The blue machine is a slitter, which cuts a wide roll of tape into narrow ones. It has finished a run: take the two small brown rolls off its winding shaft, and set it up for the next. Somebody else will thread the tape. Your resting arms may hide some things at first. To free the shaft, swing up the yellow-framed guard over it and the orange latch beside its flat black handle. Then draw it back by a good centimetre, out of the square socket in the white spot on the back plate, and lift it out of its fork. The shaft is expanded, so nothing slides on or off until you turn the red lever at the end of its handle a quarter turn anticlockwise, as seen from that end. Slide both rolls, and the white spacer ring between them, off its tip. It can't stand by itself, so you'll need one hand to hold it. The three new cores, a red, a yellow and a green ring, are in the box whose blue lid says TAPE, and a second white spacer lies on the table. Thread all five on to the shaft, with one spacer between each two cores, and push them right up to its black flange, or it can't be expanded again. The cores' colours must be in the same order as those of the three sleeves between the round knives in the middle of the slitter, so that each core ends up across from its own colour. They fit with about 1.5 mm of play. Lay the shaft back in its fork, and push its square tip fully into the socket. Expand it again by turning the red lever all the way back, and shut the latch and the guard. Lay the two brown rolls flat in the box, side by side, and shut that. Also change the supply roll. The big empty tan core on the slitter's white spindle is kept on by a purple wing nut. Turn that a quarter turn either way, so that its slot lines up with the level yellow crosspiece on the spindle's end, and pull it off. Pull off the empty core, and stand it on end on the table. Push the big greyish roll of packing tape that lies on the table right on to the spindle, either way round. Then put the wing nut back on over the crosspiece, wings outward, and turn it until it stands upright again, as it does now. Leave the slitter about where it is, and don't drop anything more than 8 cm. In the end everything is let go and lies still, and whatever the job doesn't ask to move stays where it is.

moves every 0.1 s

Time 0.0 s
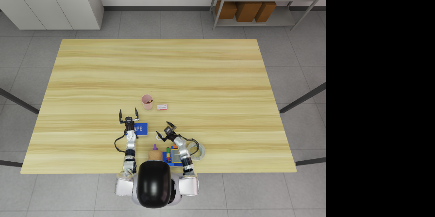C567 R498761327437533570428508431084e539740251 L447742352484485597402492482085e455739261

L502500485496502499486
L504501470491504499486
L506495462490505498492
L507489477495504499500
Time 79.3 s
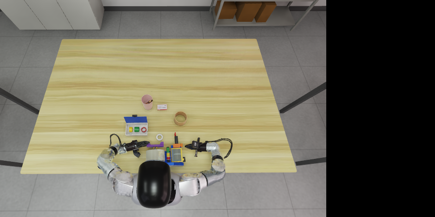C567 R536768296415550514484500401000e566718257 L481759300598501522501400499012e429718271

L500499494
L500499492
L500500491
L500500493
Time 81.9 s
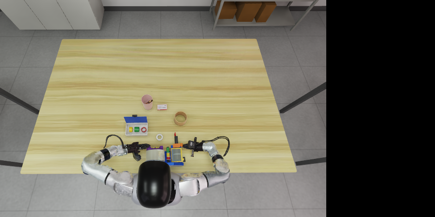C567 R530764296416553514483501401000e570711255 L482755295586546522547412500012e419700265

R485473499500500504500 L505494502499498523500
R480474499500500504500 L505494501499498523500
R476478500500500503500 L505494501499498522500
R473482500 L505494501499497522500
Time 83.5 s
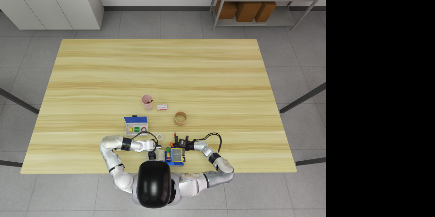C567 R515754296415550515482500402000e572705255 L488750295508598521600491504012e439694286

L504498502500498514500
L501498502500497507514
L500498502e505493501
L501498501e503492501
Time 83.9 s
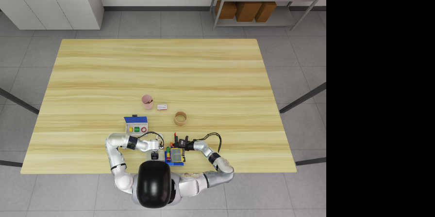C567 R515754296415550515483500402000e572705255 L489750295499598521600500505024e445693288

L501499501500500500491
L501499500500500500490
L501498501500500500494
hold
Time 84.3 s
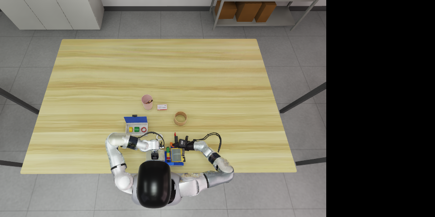C567 R515754295415550515483500402000e572705255 L489750295498598520600501506015e446692289

hold
hold
L500500500501500500515
L500500500501500500515
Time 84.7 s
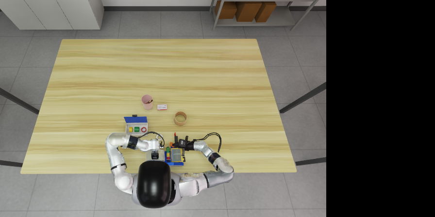C567 R515754295415550515483500401000e572705255 L489750295498598520600501506025e446692289

L500500501501500500509
hold
hold
hold
hold
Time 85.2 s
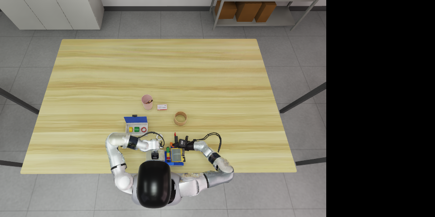C567 R515754295415550515483500401000e572705255 L489750295498598521600501506030e446692289

hold
hold
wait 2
R515497499 L498485501
R530494497 L496471502
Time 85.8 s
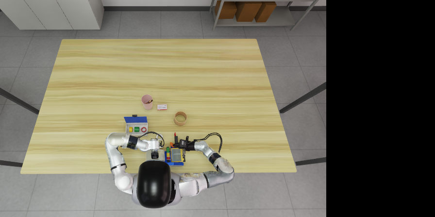C567 R518754294415551514484500401000e572704254 L489747296498597523600500506030e445690288

R528494498 L496472500
R527493496 L497484499494496496505e492483494
R531495490 L497492499492491493505e490487493
R532496490 L496496500491489493500
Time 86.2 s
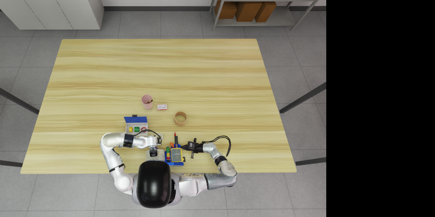C567 R529753291415551513484499401000e573701251 L487740297502598519599496511034e442684286

R526502485 L496498500491488492500
R523509479 L496496502491487491500
R521512479 L497496502492489491500
R515516477 L497496503491488490505
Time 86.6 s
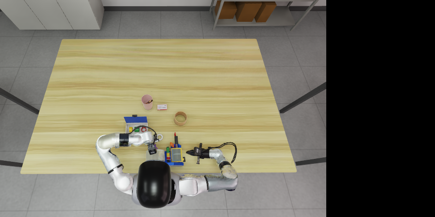C567 R536756284414549514483500401000e574702247 L486739298509599511596489525035e437685284

R509521474 L496496504490486489505
R506518479 L497496503492489491500
R497518483 L498495502491488490500
R489521484 L497495503490486489500
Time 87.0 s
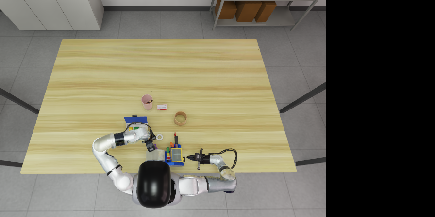C567 R536762278414549516483501402000e574705245 L484738299519598504590482540038e433686281

R484517485 L495494505488483487506
R483509491 L496493505488483486506
R489494494 L496493505488483486505
R495484495 L496492505488483486500
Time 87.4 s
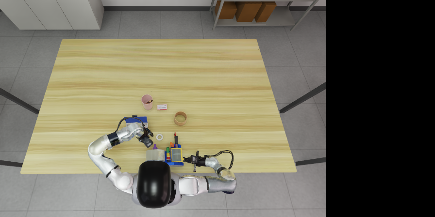C567 R532764275415551516482502402000e574705245 L482736301533594496577476560045e428687278

R496473496 L496492506488483486500
R494470496 L496492506488482485500
R489468498499500503500 L496492506489482485506
R486468499499500503500 L496491506489482485506
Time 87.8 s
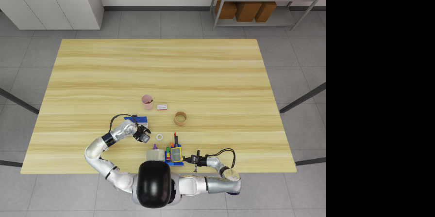C567 R530754274415551514484501401000e575695244 L480735303548588493558475577049e425689274

R481470499499501503500 L497490507489483486505
R479473499 L497490507488483486500
R477478499 L496490507488482485500
R477482499 L495491507488481485500
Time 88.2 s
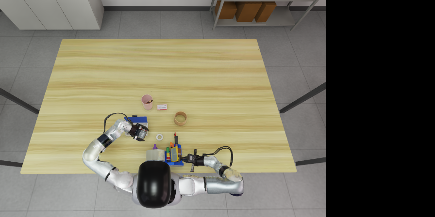C567 R524745274415550514484501401000e574687244 L478732305562578492538479590052e423690272

R478486499 L495490508489482485506
R479489499 L495490508489482485506
R495492503504497495506 L495490508489482485505
R510495507508494490506 L495490508489482485500
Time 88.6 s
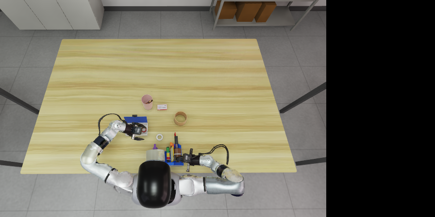C567 R519741275416552514486504401000e573684244 L476730307574567497516487598059e420691268

R517503514512491486507 L495489509489482486500
R516510519512490484506 L494489509489481486500
R513515525512490483505 L494490509489481486505
R512517527512491483500 L494490509488481485505
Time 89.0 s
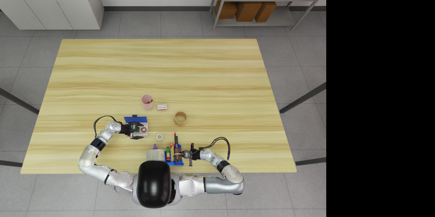C567 R523743282424563513501521402005e573685245 L475728309583556506494499600062e419691265

R512517528512491483500 L495490509488482485506
R513517528513492482500 L493490509489482485500
R513517529513492482505 L493490509489482485500
R512517529513492482505 L493489509489481485500
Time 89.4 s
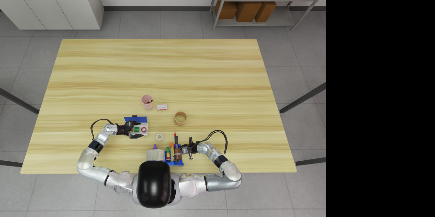C567 R526749291435574515518534408009e574692249 L473725312588544518474514595067e417692263

R510515528512490483505 L493489509489482486505
R508514526511489483500e497523514 L493490508489482486505
R506510520508486485500e496522515 L496493506492488490500
R505506517506484487500 L498495503496494494500
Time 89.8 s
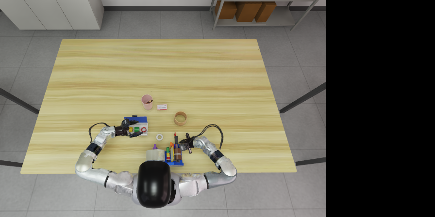C567 R526754298446583513539539417012e573700255 L471723315589536529461527588071e417691260

R504503514504482488505 L499497502499498497500
R502504511502481488505 L498497501
R501506507501481488505 L498498501
R500506506501481489500 L499498501
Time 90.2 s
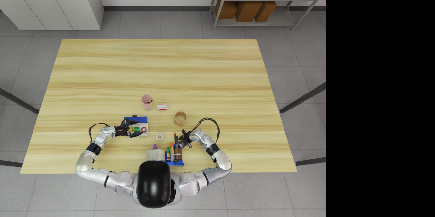C567 R525755302455589504563535431018e569704263 L471723315589535529461529587071e416691260

R499506506501481489500 L499498501
R498505506501481489500 L499498501
R498505506501481489500
R498504506501481489500
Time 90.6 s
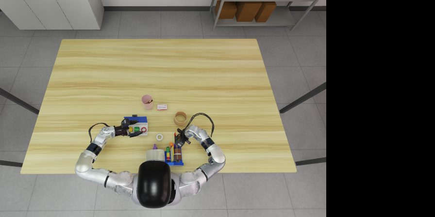C567 R523757304466594495582527449019e564706270 L471722315589534529460529587071e416691260

R498505505501480489506
R499505505501480489506
R500506504501481489506
R501506503501481489500
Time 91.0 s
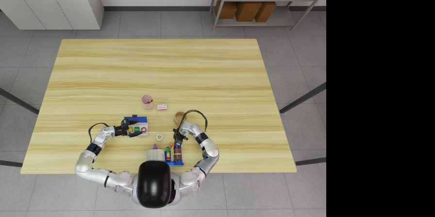C567 R522759305480597489595516472026e557707277 L471722315589534530460529587071e416691260

R502506502501481489500
R502506502501480489500e484490514
R503506501502480489505e485489513
R504507500501480490505
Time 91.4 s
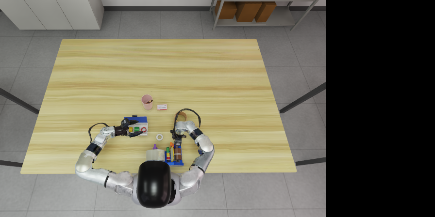C567 R522761306496599487600504497030e552705282 L471722315589534530460529587071e416691260

R503506499500487494500
R502501501500494497500
R501499502
R498498502
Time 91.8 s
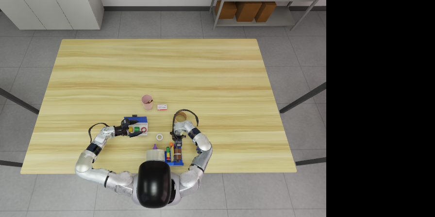C567 R523762305501599486600500505032e550705283 L471722315589534530460529587071e416691260

R498498503
R498497503
R499498502
hold
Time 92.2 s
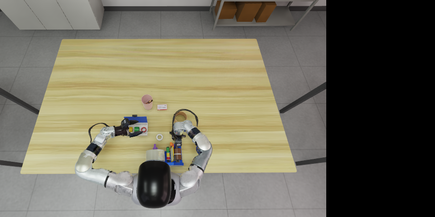C567 R523762305501599487600500505032e550705283 L471722315589534530460529587071e416691260

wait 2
R500506500
R500512499
R500515498
R500513498
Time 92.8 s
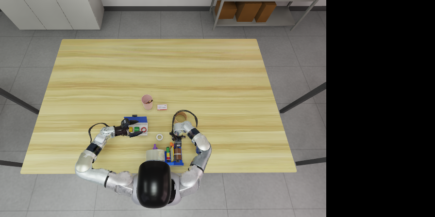C567 R523766305501599487600499505032e549706283 L471722315589534530460529587071e416691260

R499511499
R499507500
R499506499
R499507499
